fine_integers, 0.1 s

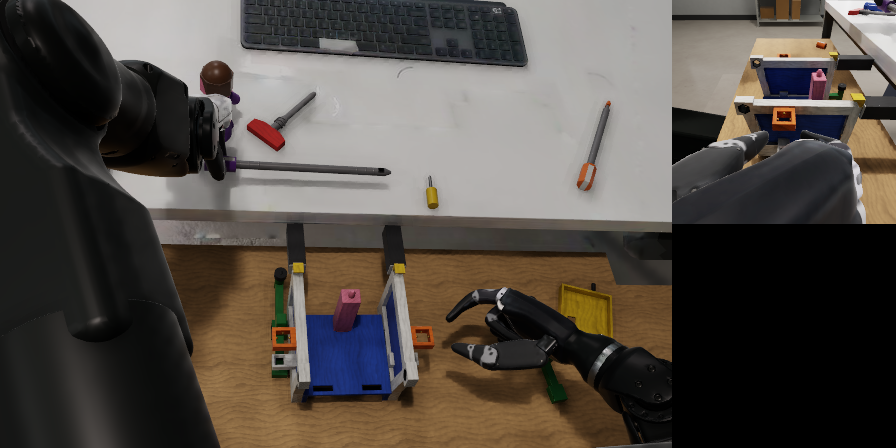R 387 -55 -16, -6 94 -34, 100 6 0, 29, tips -22 90 167, -23 139 175, -27 102 120, -46 104 116, -64 103 111. L 558 219 45, 1 -24 -97, 100 9 -1, 16, tips -5 95 163, -4 134 173, 7 99 121, 26 105 118, 44 109 116. Camera 8 192 713, 57 -13 -81, -2 -99 14
38721,-5466,-1617,-14060,-14981,-9884,2871,-2179,9049,16697,-2310,13949,17495,-2697,10190,12040,-4558,10408,11589,-6388,10252,11107,55797,21872,4467,19968,21792,-2576,1639,-532,9462,16320,-439,13440,17342,656,9920,12147,2571,10548,11807,4427,10859,11563

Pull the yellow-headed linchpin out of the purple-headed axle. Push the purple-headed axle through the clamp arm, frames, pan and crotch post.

38720,-4918,-1698,-14018,-15000,-9925,3465,-2179,9055,16695,-2309,13932,17491,-2697,10190,12039,-4558,10408,11589,-6388,10252,11107,55793,21877,4462,19971,21792,-2575,0,-535,9434,16331,-438,13434,17339,658,9918,12153,2571,10548,11807,4429,10858,11570
